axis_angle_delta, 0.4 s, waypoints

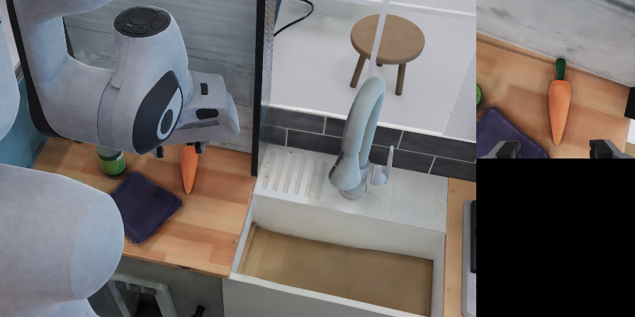R 350 -48 225, 14 -4 -99, 32 -94 8, 53. Camera -229 -294 949, 62 16 -77, 25 -97 0

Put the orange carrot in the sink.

position: 1.2 -0.6 -7.2; rotation: -0.08 -0.09 -0.99 3.9; gripper: 5.4
